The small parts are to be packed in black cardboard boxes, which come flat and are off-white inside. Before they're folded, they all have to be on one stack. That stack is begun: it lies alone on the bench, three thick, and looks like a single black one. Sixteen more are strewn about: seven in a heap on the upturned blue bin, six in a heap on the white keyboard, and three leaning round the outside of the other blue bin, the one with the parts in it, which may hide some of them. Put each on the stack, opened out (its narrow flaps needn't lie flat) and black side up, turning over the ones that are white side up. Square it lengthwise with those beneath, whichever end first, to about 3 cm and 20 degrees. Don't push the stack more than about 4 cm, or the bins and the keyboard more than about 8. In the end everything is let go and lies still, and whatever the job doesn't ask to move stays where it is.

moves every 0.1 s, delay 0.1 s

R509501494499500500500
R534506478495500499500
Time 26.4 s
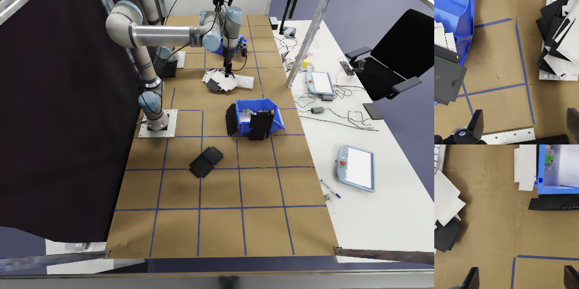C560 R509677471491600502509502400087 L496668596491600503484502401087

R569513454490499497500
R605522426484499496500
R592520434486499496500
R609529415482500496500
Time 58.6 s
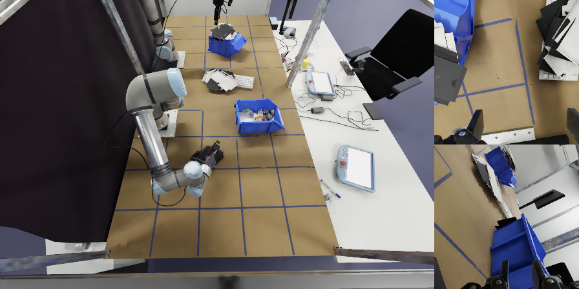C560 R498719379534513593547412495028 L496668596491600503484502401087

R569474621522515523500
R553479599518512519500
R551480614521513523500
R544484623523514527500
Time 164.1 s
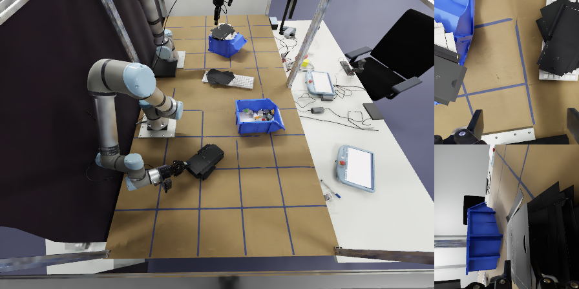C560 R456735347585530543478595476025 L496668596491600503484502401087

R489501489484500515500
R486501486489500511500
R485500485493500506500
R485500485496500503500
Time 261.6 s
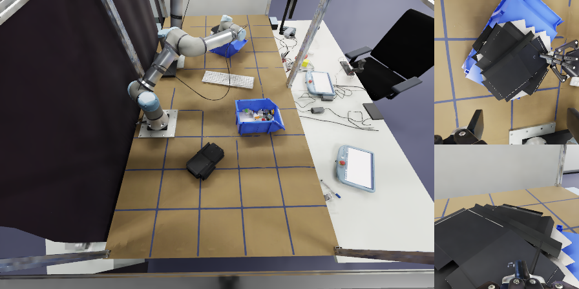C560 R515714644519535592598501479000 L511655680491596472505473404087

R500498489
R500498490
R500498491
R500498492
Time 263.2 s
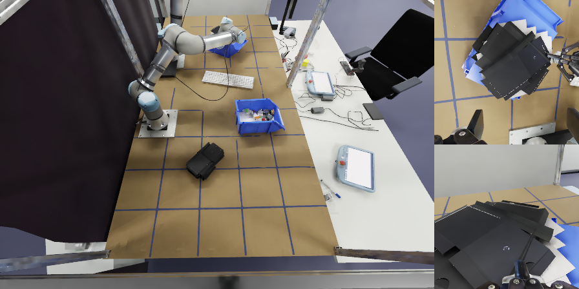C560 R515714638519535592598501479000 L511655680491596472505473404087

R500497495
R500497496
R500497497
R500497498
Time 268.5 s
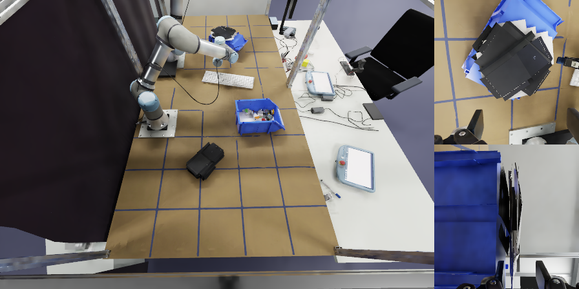C560 R509714625516506599501400505036 L511655680491596472505473404087

R500502500
hold
hold
hold
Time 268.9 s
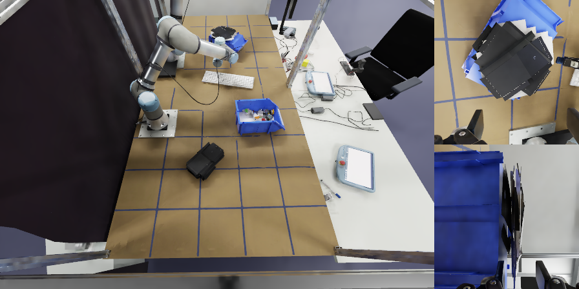C560 R509715625516506599501400506036 L511655680491596472505473404087

hold
R496497503
R491496507501500500500
R486494509
R483493511502499500500
R483492511
R483492511
R485492510502500500500
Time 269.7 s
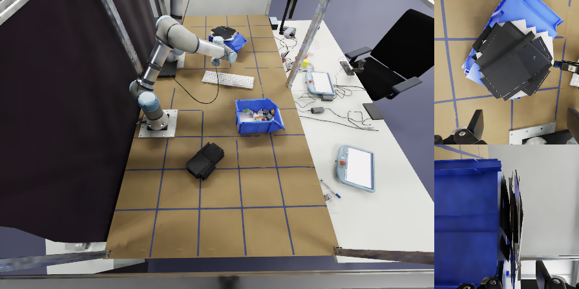C560 R505714628515505599501400505036 L511655680491596472505473404087

R486492509
R487493508
R488493507
R490494506501499500500
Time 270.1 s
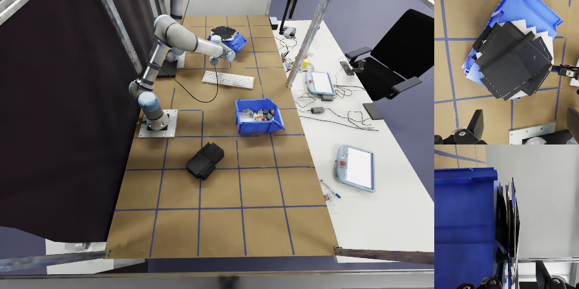C560 R502713630515504599501400504036 L511655680491596472505473404087

R491495506
R492495505
R492495505
R493495505
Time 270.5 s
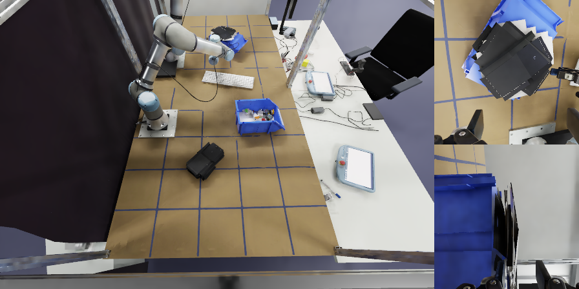C560 R500713631515504599502400504036 L511655680491596472505473404087

R493494505
R494495504501500500500
R494495504
R495495503
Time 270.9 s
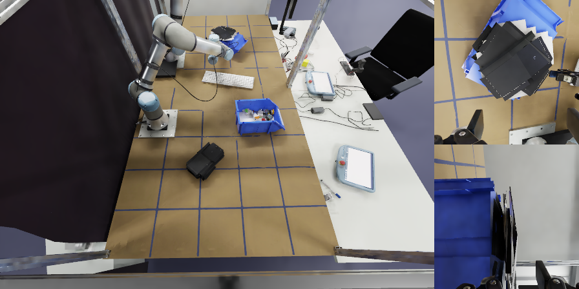C560 R499712632514504599502400503036 L511655680491596472505473404087

R495496503
R495496503
R496496502
R496496502
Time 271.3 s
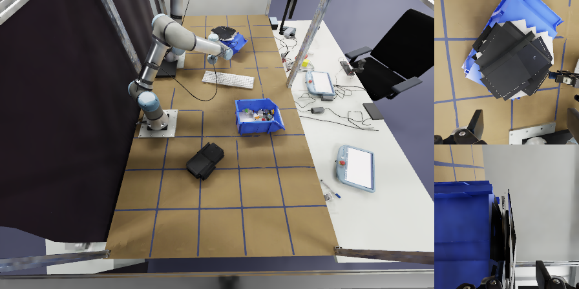C560 R497712633514503599502400503036 L511655680491596472505473404087

R496496502
R496496502
R496496503501500500500
R496496503
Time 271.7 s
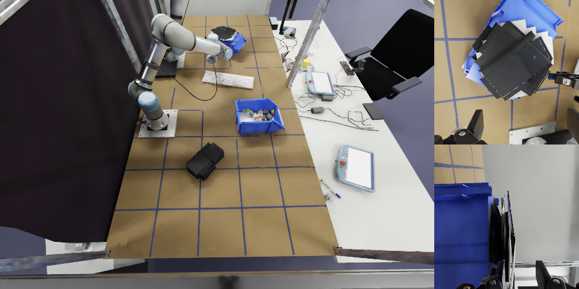C560 R497711633514503599502400503036 L511655680491596472505473404087

R496496503
R496496502
R496496502
R497497501
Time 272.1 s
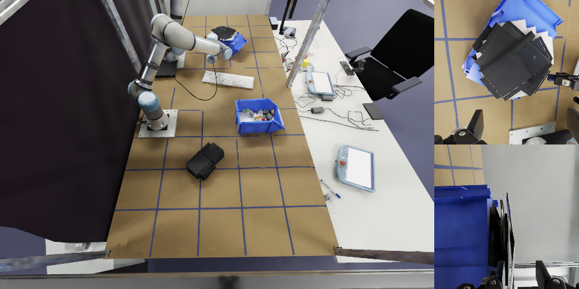C560 R496711634514503599502400502036 L511655680491596472505473404087

R498497501
R499497500
R499497500
R499497500
R499498500
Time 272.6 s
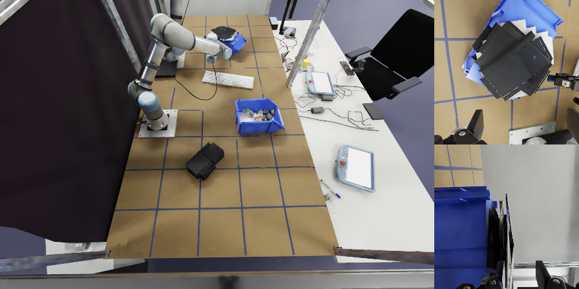C560 R495711634514503599502400502036 L511655680491596472505473404087

hold
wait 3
R501501505
R502501510
R503501515
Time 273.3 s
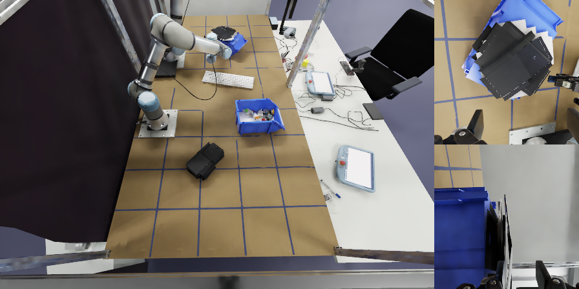C560 R495710634514502599502400502036 L511655680491596472505473404087

R504502517
R504502519
R504501520
R503501520
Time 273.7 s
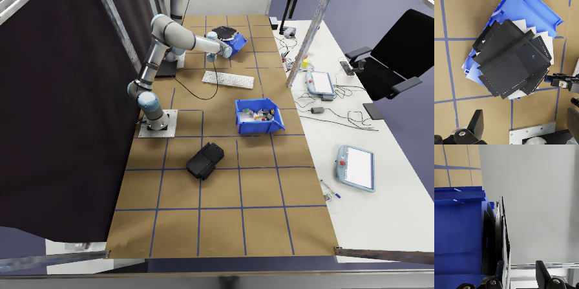C560 R496710638514502599502400502036 L511655680491596472505473404087

R503501520
R503502517
R502502514
R502503511
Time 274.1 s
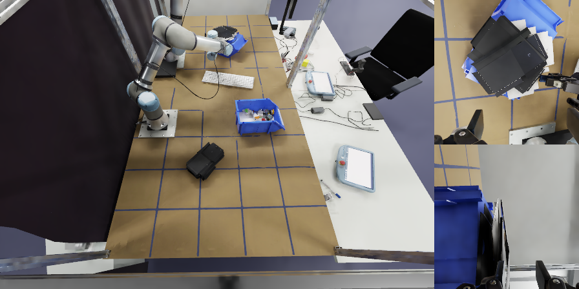C560 R496710642514502599502400502036 L511655680491596472505473404087

R502503509500500500464
R502503507500500500464
R501501505500500500464
R501500503
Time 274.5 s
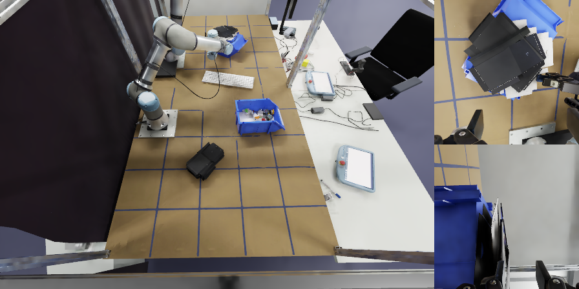C560 R497710645514502599502400502032 L511655680491596472505473404087

R501499502500500500472
R501499501500500501486
R500494499501500500500
R500488497503500499500
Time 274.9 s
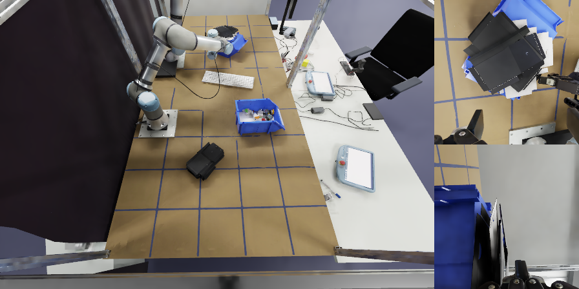C560 R497709645514502599502400502000 L511655680491596472505473404087

R500487497503500499500
R500483495504500498500
R500481494504500498500
R500483495503500498500
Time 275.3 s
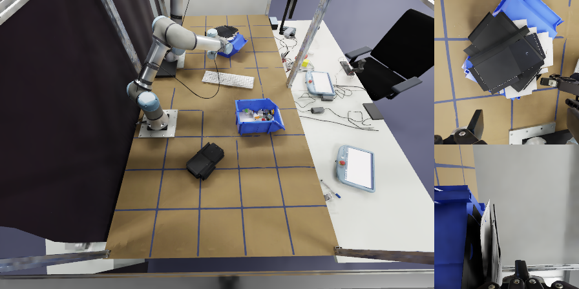C560 R497706645515499599501400499000 L511655680491596472505473404087

R500487496
R500492497
R500496498
R500498499
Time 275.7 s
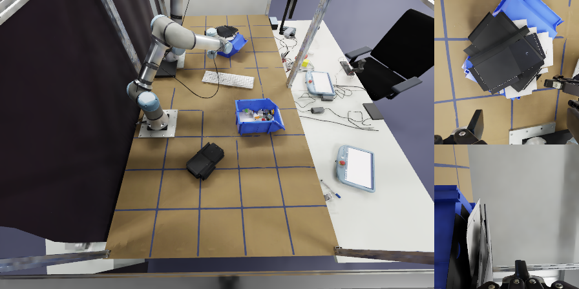C560 R497703644515497599500400497000 L511655680491596472505473404087

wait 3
L501504501498501500500
L503514503492502502500
L506528506483504504500
L509545510472505505500
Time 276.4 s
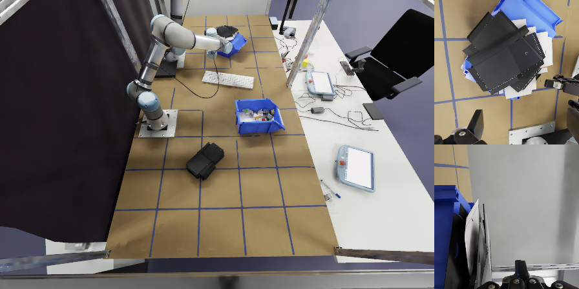C560 R497702643514497599499400497000 L511656680490595470505470405087

L512560514461506505500
L515571518452505504500
L518578523445502502500
L520582528440497499500
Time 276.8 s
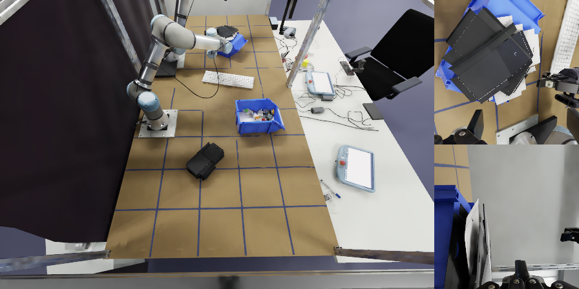C560 R497702643514497599499400497000 L514670683484582445502444417087

L521583534438492496500
L522582539439486494500
L521580544442481493500
L520576546448478493500
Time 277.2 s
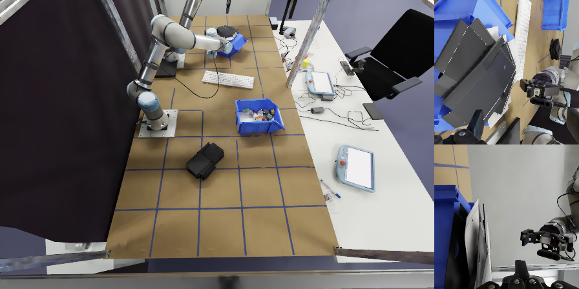C560 R497702643514497599499400497000 L519689690489544411503411455087

L518570545455477493500
L515560540465478495500
L511546531475483496500
L507531520484488498500
